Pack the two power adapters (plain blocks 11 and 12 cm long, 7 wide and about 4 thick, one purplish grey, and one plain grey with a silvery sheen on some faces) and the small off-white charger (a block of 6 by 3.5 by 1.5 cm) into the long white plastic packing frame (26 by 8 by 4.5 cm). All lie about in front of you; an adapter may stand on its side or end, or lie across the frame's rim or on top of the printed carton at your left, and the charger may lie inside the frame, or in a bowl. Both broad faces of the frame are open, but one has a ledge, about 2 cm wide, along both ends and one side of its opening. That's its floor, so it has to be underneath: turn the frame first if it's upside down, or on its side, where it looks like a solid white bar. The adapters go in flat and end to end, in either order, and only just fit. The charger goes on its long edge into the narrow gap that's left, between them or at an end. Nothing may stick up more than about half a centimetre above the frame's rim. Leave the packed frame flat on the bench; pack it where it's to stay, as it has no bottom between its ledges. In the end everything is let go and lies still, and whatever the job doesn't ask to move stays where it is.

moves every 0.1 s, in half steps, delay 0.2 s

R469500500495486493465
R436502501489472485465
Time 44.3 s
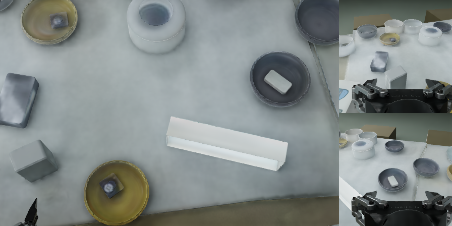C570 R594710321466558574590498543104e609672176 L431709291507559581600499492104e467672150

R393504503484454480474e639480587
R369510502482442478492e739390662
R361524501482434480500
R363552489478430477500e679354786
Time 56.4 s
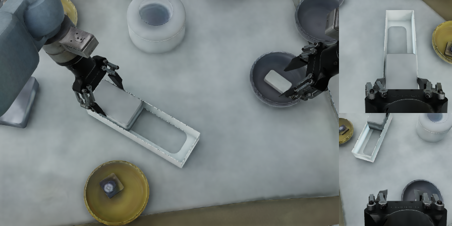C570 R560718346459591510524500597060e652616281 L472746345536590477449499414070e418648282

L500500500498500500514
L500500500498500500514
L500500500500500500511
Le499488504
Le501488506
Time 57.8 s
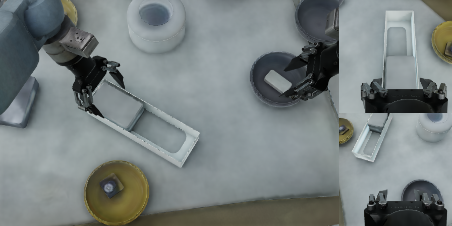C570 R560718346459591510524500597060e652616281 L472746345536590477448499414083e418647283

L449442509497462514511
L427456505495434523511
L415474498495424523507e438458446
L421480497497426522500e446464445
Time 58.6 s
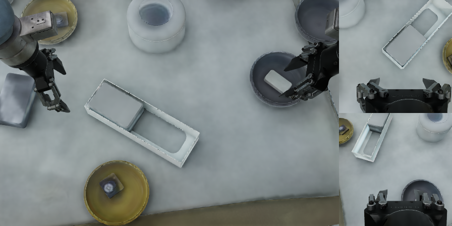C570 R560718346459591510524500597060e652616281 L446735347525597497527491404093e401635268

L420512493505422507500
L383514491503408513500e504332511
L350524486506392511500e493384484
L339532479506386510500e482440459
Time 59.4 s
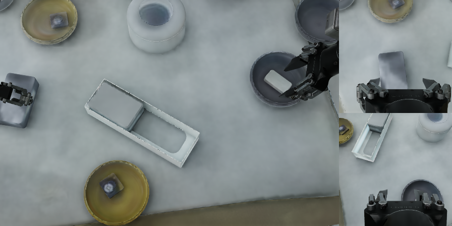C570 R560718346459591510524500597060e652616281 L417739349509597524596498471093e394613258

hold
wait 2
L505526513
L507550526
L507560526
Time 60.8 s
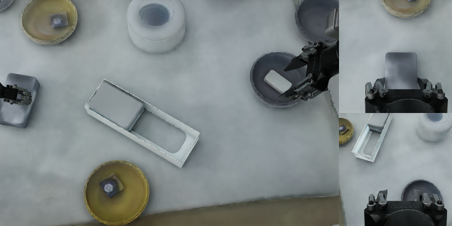C570 R560718346459591510524500597060e652616281 L413753353506596525598498482071e399618267

hold
hold
hold
R503510507506486491517 L509474496498506500490
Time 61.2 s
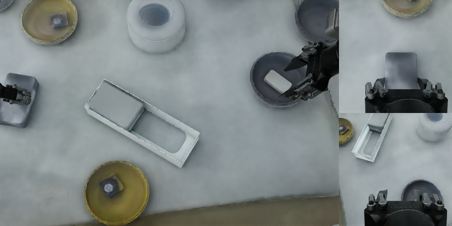C570 R560718346459591510524500597060e652616281 L413753354506597526598499482071e399618267

R505520513512474482517 L516444493498512502490
R504532521519460471512 L555420491497538503490
R509542526523452462500 L591412485494562507490e523414515
R505546526521446460500 L620422477492574507490e540410531
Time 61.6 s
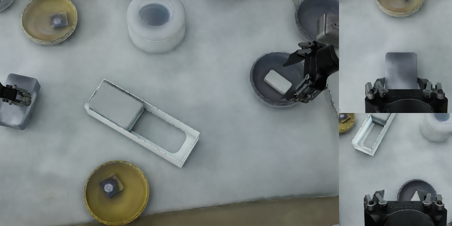C570 R560721348467594511510492599075e649615286 L416747351506597522596500474071e400613267

R507550526517444459500 L620430475495580505490
R511554527512446455500 L617448470493580503490
R512556529510446455500 L617458468494580501490
R512554529505446456500 L619472471496582499490e564452547
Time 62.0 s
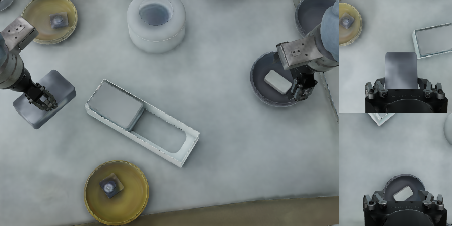C570 R561729353487598516471480594076e639611299 L436734346511598514574501433071e405599271

R514556528502450455500 L619482471497582497490e562468546
R511544525499462465500 L617496468497582495490
R511534517499474475500 L621506471498580491490
R512516513501488488500 L620522467499578487490
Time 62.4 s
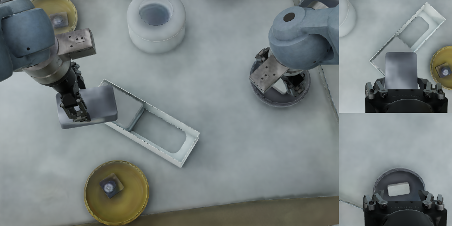C570 R563741359513597521430494571076e617608315 L463729337516599500515497401071e419591281

R505506503 L615532470499576485490e543542546
R505502503 L587530478498556489490e529546535
R503502503 L568522488500538490490
R504502501 L533510499501518494490
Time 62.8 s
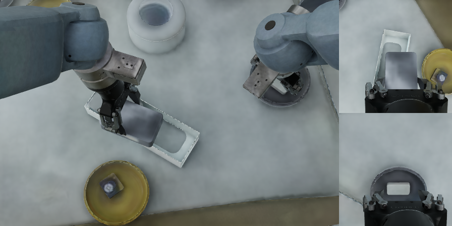C570 R563744360519596522424500565076e609608319 L485734330520597488460497409071e429594291

R504502501 L513500505
L503496507
L505494505
L505494505
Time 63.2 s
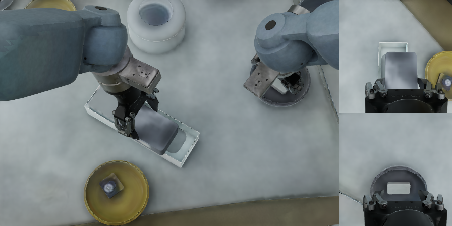C570 R564744361519596522424500565076e609608319 L490737328521597485449498414071e432598294

L505494505
L503496503
hold
hold
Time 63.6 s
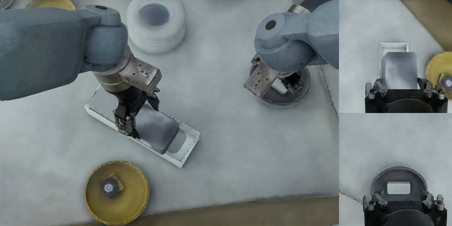C570 R564744361519596522424500565076e609609319 L491736329522596485449498414071e432598294

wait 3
L516506499
L535510497
L544516497502502500490
L540518496e508528512
L521522496e495534505
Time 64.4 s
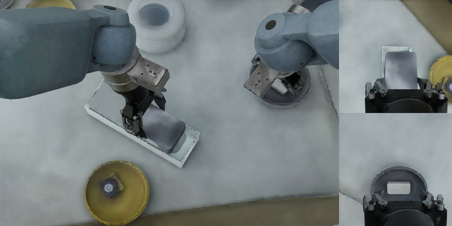C570 R564744361519596522424500565076e609609319 L495737329522597486449499414071e433599295

L509524496
L498526500
L500526500
L503526497
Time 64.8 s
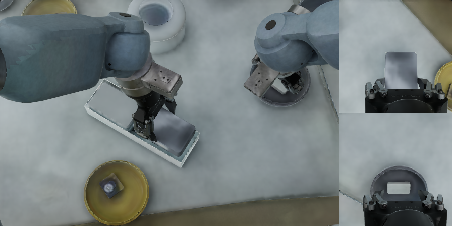C570 R564744361519596522424500565076e609609319 L500741328522597486448499415071e434604296

L503524495e492530500
L504524493e490532500
L508522491
L505514497
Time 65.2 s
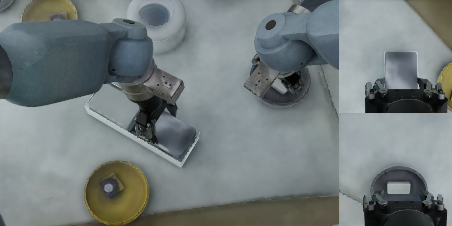C570 R564744361519596522424500565076e609609319 L501745328522597486448499415071e434608297

L502506498
hold
hold
L500502500500500500514
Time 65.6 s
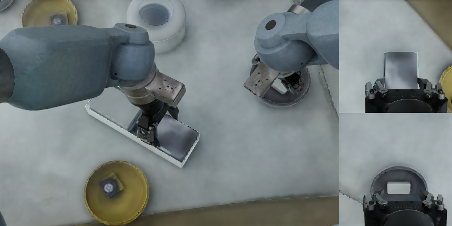C570 R564744361519596522424500565076e609609319 L501747327522597486448499414071e434610297

L500502500500500500514
L500502500500500500511
hold
hold
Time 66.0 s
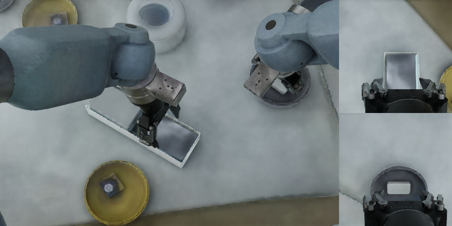C570 R564744361519596522424500565076e609609319 L502747327522597486448499414082e434610297

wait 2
R505524503498500500500 L490472498
R512548509496500501500 L482442496
R518558512 L447420480
R518554512498500502500 L419418460e407448427
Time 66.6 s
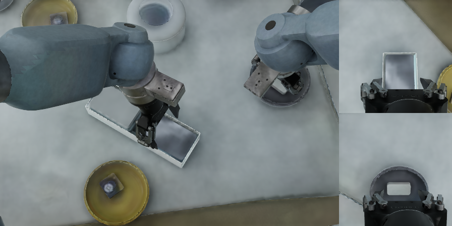C570 R564748361519596521424500565076e609610319 L500744327522597486448499414083e431608295

R509530506498500502474 L394428440e391458407
R503508503500500502474e507512497 L397434435
R497498503500500502481 L394442434
R498500500500502500489 L388450433
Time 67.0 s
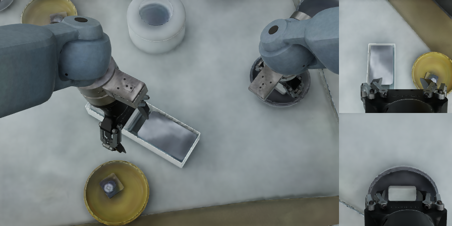C570 R567756363518596519424501565066e608616320 L483729319522597486449499414083e415599281

R498500502500500500489 L384462432e412506368
R496498499500500500489 L384470432e416526359
L392482434
L393488438
